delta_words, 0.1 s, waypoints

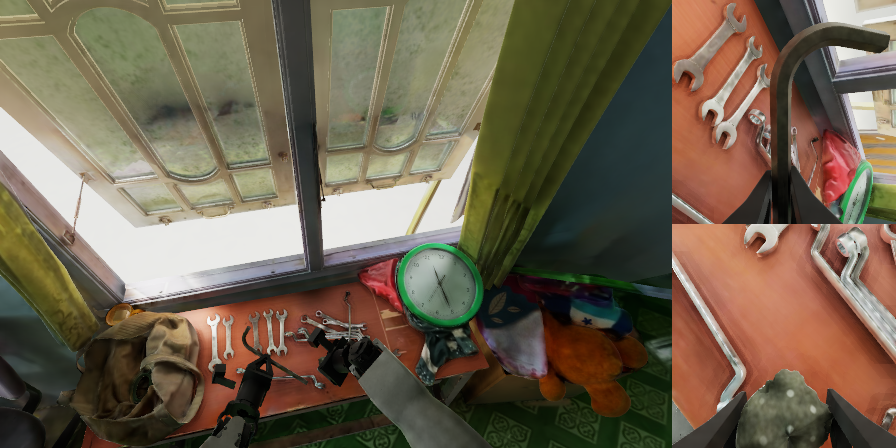R -31 946 308, -48 85 22, 52 7 85, 48. L -185 885 296, 14 45 88, 34 -86 38, 11. Base. Camera 1002, 0 76 65, 100 0 0

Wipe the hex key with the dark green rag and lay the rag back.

R left 21 up 53 near 4 tipnear 8 ccw 3 tipleft 7 close 44 L right 0 tipnear 1 ccw 1 close 11 B500500500
